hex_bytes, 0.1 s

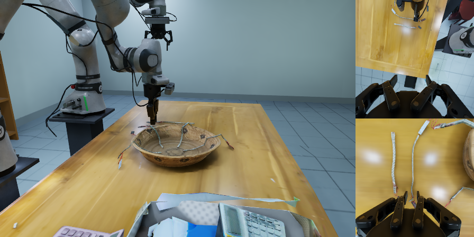R -111 363 1088, 0 100 -1, -12 -1 -99, 33. L -102 71 1421, 0 100 0, -100 0 -3, 87. Camera 391, 0 31 95, 100 0 0

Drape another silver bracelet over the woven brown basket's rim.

7F67F58348117E9770B0B800800800800800800076
